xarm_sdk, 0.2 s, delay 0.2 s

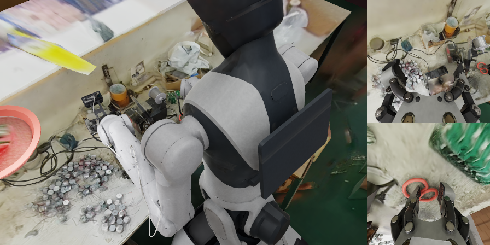R 380 -183 13, 12 -13 -98, -72 -70 0, 45. L 451 234 262, 80 -13 -59, -15 -99 2, 121. Camera -304 467 1132, 47 -41 -78, -66 -76 0
right.set_servo_cartesian([380.4, -183.2, 13.0, 179.8, -10.4, -45.9])
right.set_gripper_position(314)
left.set_servo_cartesian([450.9, 234.0, 261.8, 178.0, -53.9, -7.1])
left.set_gripper_position(850)

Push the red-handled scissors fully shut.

right.set_servo_cartesian([371.6, -174.5, 25.2, 179.8, -9.9, -36.2])
right.set_gripper_position(0)
